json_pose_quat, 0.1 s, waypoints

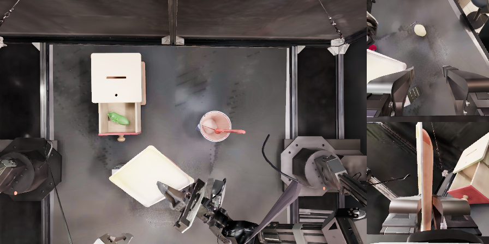R -8 30 209, 61 79 0, 48 -37 -79, 4. L -161 121 218, 4 -50 -86, -87 41 -28, 45. Camera 148 0 826, 0 -4 -100, 0 -100 4
{"right": {"position": [-0.008, 0.030, 0.209], "rotation": [0.561, -0.707, -0.001, -0.430], "gripper": 0.004}, "left": {"position": [-0.161, 0.121, 0.218], "rotation": [0.114, 0.489, -0.832, 0.234], "gripper": 0.045}}

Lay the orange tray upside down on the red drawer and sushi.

{"right": {"position": [0.012, 0.050, 0.219], "rotation": [0.501, -0.657, -0.161, -0.540], "gripper": 0.000}, "left": {"position": [-0.183, 0.121, 0.216], "rotation": [0.206, 0.563, -0.781, 0.175], "gripper": 0.053}}
